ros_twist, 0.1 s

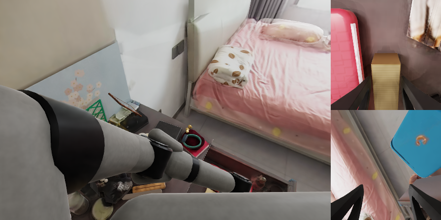R 158 -455 86, 24 -59 -77, -29 71 -64, 59. L 249 -175 -96, -4 -7 -100, -84 54 0, 38. Base. Camera 67 60 625, 69 0 -72, -1 -100 -1

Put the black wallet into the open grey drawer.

right_twist: {linear: {x: 0.000, y: 0.000, z: 0.000}, angular: {x: 0.00, y: 0.00, z: 0.00}}
right_gripper: {position: 0.060}
left_twist: {linear: {x: -0.005, y: -0.013, z: 0.006}, angular: {x: -0.03, y: 0.00, z: -0.01}}
left_gripper: {position: 0.040}
cmd_vel: {linear: {x: 0.000, y: 0.000}, angular: {z: 0.00}}
